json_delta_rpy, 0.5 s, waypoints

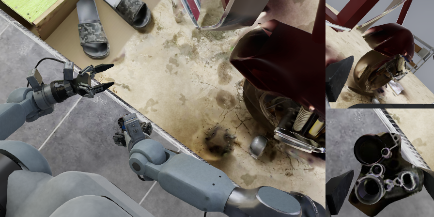R 226 210 232, 17 42 -89, 85 -52 -8, 84. L 317 319 421, 79 -60 14, -53 -53 66, 101. Camera 150 13 1499, 15 11 -98, 59 -80 0

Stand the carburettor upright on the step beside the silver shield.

{"right": {"position": {"x": -17.5, "y": 16.9, "z": -18.0}, "rotation": {"roll": 0.3, "pitch": 0.0, "yaw": 0.3}, "grip": 0.43}, "left": {"position": {"x": 0.0, "y": 0.1, "z": 0.0}, "rotation": {"roll": -0.5, "pitch": -0.2, "yaw": -0.1}}}
